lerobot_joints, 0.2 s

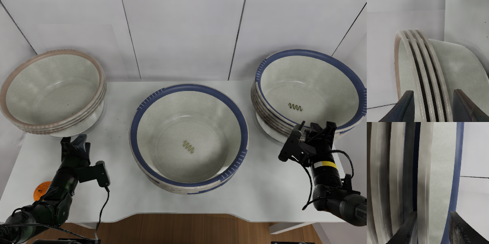R joints -12 82 -12 0 -49 -89, 337 -367 206, 93 -21 -29, 28 -7 96, 21. L joints -2 72 -2 0 -48 91, 291 306 186, 95 4 -32, -32 -1 -95, 30. Camera -5 -2 804, 51 2 -86, 2 -100 -1
{"right_j1.pos": -11.7, "right_j2.pos": 82.2, "right_j3.pos": -11.6, "right_j4.pos": 0.5, "right_j5.pos": -49.0, "right_j6.pos": -88.8, "right_grip.pos": 21, "left_j1.pos": -1.6, "left_j2.pos": 71.9, "left_j3.pos": -2.3, "left_j4.pos": -0.4, "left_j5.pos": -47.7, "left_j6.pos": 90.6, "left_grip.pos": 30}

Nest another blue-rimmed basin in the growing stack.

{"right_j1.pos": -11.7, "right_j2.pos": 82.2, "right_j3.pos": -11.6, "right_j4.pos": 0.5, "right_j5.pos": -49.0, "right_j6.pos": -88.8, "right_grip.pos": 0, "left_j1.pos": 5.7, "left_j2.pos": 77.9, "left_j3.pos": -2.1, "left_j4.pos": 0.0, "left_j5.pos": -55.5, "left_j6.pos": 90.1, "left_grip.pos": 30}
